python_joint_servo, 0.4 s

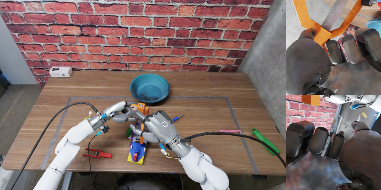R joints -73 -23 -11 -126 -59 28 -15, 405 57 322, 38 87 -31, -60 -3 -80, 26, tips -19 -138 247, -16 -172 247, -3 -137 150, 18 -140 143, 34 -151 127. L joints 52 31 14 -93 -5 -22 -19, 503 29 228, -17 -95 -26, 98 -18 1, 26, tips -45 148 237, -44 183 237, -19 146 142, 0 150 131, 19 159 122. Camera 41 8 890, 66 1 -75, 2 -100 0
right.servo_j([-1.281, -0.398, -0.191, -2.206, -1.035, 0.497, -0.260])
right.gripper.move(0.026)
right.move_thumb(-0.019, -0.138, 0.247)
right.move_index(-0.016, -0.172, 0.247)
right.move_middle(-0.003, -0.137, 0.150)
right.move_ring(0.018, -0.140, 0.143)
right.move_little(0.034, -0.151, 0.127)
left.servo_j([0.910, 0.537, 0.239, -1.623, -0.079, -0.391, -0.330])
left.gripper.move(0.026)
left.move_thumb(-0.045, 0.148, 0.237)
left.move_index(-0.044, 0.183, 0.237)
left.move_middle(-0.019, 0.146, 0.142)
left.move_ring(0.000, 0.150, 0.131)
left.move_little(0.019, 0.159, 0.122)

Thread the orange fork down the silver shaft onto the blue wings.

right.gripper.move(0.028)
right.move_thumb(-0.019, -0.139, 0.246)
right.move_index(-0.016, -0.171, 0.247)
left.servo_j([0.901, 0.523, 0.251, -1.577, -0.067, -0.428, -0.325])
left.gripper.move(0.000)
left.move_index(-0.044, 0.182, 0.237)
